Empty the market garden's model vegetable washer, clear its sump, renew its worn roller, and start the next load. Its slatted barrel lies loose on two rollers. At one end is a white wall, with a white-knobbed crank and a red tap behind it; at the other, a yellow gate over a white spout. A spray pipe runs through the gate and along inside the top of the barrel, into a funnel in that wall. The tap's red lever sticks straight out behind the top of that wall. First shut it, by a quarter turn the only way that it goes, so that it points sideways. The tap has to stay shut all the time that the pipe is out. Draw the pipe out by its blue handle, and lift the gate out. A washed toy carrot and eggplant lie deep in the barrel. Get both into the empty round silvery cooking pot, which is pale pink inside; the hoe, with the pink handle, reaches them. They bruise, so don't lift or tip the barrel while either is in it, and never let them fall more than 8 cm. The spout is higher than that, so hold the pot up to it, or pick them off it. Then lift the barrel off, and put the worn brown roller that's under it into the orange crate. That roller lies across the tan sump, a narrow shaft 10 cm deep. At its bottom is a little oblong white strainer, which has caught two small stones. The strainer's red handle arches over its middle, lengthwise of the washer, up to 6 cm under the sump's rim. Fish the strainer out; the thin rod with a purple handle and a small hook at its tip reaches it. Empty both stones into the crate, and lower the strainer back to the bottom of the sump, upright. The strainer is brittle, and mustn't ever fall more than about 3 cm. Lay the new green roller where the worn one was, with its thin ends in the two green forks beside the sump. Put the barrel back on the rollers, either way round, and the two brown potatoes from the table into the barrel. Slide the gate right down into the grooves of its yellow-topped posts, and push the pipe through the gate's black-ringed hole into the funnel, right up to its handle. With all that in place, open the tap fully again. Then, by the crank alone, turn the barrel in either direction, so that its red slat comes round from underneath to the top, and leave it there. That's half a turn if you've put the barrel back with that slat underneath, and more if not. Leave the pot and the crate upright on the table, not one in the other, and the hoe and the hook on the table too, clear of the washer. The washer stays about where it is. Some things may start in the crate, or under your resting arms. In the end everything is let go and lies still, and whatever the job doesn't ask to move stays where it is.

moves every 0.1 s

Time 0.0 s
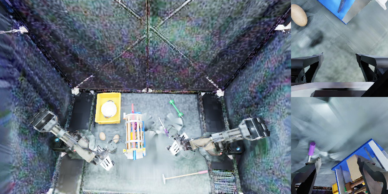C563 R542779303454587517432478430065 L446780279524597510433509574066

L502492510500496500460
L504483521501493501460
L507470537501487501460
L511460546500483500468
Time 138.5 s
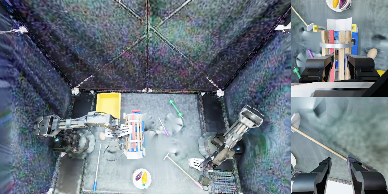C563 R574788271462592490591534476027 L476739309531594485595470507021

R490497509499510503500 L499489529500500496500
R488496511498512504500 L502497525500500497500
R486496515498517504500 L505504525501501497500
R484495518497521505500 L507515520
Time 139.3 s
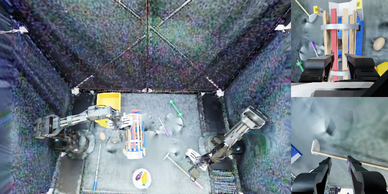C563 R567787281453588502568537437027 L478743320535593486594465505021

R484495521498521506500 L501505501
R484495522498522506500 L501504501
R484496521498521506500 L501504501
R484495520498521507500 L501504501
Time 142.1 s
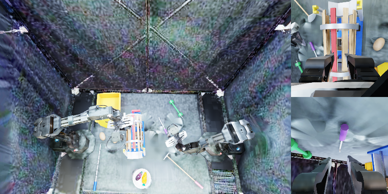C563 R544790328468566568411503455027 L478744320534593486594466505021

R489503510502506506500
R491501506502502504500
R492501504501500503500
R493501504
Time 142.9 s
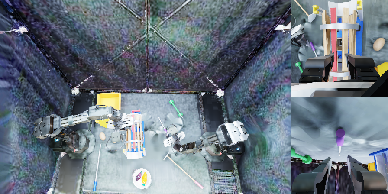C563 R542795328468565569409500458027 L478744320534593486594466505021

R497499504
R498497504
R498497504
R497496504
R497497504
R497496504
R497496504
R497496504
R497495504
R497495503
R497495504
R497495504
R497496504
R497496504
R497495504
R497496504
R497496504
R497495503
R497496504
R497496504
R497496504
R497495504
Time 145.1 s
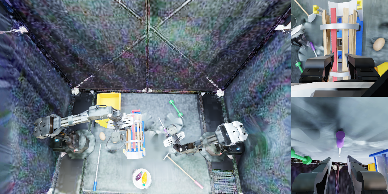C563 R542795329468565569409500458027 L478744320534593486594466505021

R497495504
R497495503
R497496502
R498496503
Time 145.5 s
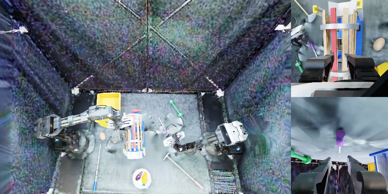C563 R542795329468565569409500458027 L478744320534593486594466505021

R498497502
R498497502
R498497501
R499497502 L501504500500500500539
R499497501 L501508500499500500539
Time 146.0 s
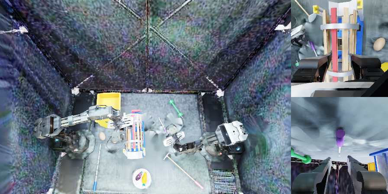C563 R542795329468565569409500458027 L479744320535593486594465505044

R498497501 L502512500499500500525
R498497501 L501515499499500501506
R499497502 L501517499
R499497501 L501517499
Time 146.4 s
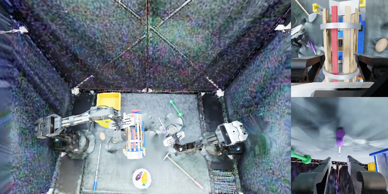C563 R542795329468565569409500458027 L480747320535592485593465506059

R499497502 L501518498
R499497501 L501517499
R498497501 L501516498
R498497501 L500512497
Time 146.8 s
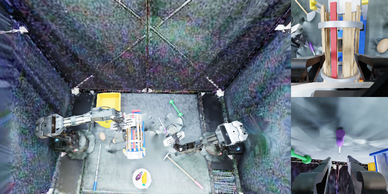C563 R542795329468565569409500458027 L481751320535592485593465506059

R498497501 L500511498
R499497501 L499511498
R498497501 L499511497
R499497501 L500511497
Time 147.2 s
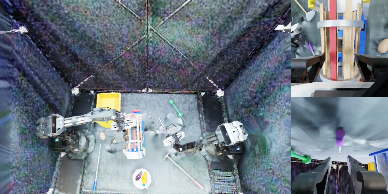C563 R542795329468565569409500458027 L481753321536592485593465507059

R498497501 L500511497
R498497501 L499510497
R498497501 L498508497
R499497502 L498506497
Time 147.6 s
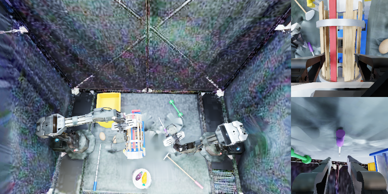C563 R542795329468565569409500458027 L482755321536592485593465507059

R498497501 L498505497
R498497501 L498505497
R498497501 L498504497
R498497501 L498504497
R498497502 L498504497
R499497501 L498504496
R499498501 L498504497
R498497500 L498504497
R499498500 L499503498
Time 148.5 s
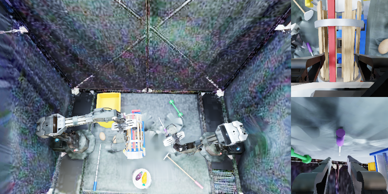C563 R542795329468564569409500458027 L482756320535593485594466506059

R499498500 L499501498
R499498500 L499501498
R499498500 L499501498
R499498501 L499501498
R499498500 L499501498
R499498500 L499501498
R498498500 L499501498
L499501498
L499501498
L499501498
L499501498
L499501498
L499501498
L499501498
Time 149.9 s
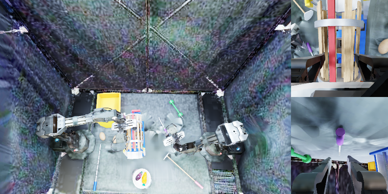C563 R541794330467564569409499458027 L482756320535593485594466506059

L499502497500500501460
L499502495500500501460
L500501496500500501460
L500501496500500501460
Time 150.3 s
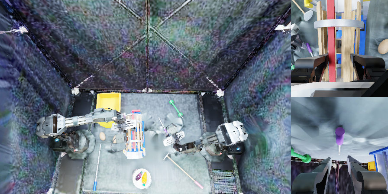C563 R541794330467564570409499458027 L482756320535593485594466506043

L499501497500500500460
L500501497500500500460
L499501497
L500501497
L500501497
L500501497
L500501497
L500501497
L499502497
L500493495
L500483494
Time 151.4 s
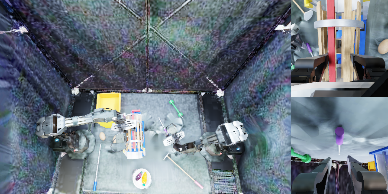C563 R541794330467564569409499458027 L481756320534593485594467506043

L500469494
L502459496
L502452497
L502451498
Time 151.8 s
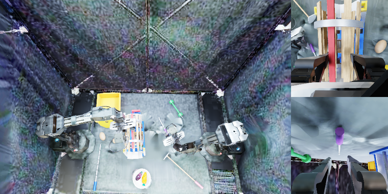C563 R541794330467564570409499458027 L481744318533593485594468506043

L499450496
L497450492500500500490
L487455480499500501490
L477460470499500503490
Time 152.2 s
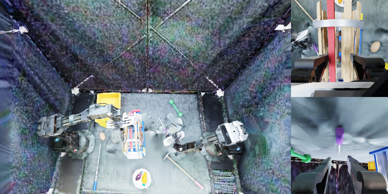C563 R541794330467564570409499458027 L478730314530594484595471507043

L470470467499500503490
L466477470500500502490
L469484476501499501490
L468494477501500502490
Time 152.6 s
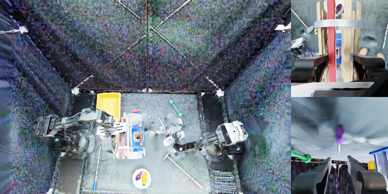C563 R541794330467564569409499458027 L468724304527595484596474507043

L466503476501500504490
L468505477501500504490
L469510478501500504490
L470515478501501503490
